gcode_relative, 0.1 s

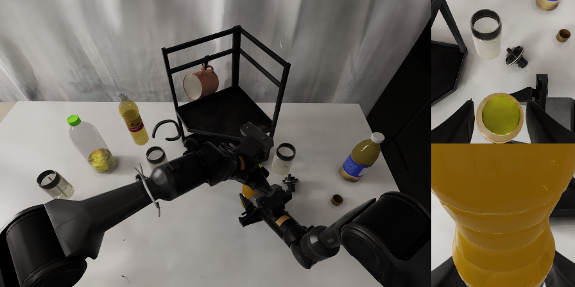R 334 -72 60, 79 49 -37, 53 -85 -1, 60. L 331 -72 194, 42 -49 -77, -75 -66 1, 48. Camera 2 1 717, 62 5 -79, 5 -100 -3

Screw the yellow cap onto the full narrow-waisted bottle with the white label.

T1 G91 G1 X0.0 Y0.0 Z0.0 A0.0 B0.0 C0.0 S20.0
T2 G91 G1 X-0.7 Y0.3 Z-0.2 A0.0 B0.0 C0.0 S42.0
